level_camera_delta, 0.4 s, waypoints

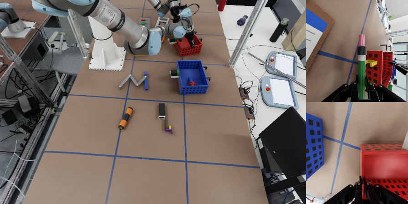R 323 928 1201, 33 94 9, -28 1 96, 7. L 237 957 1508, 20 67 -72, 20 -74 -64, 22. Camera 1014, 1 82 58, 100 -1 0

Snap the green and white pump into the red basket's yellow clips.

R501500501500500500493 L499498494501499499478
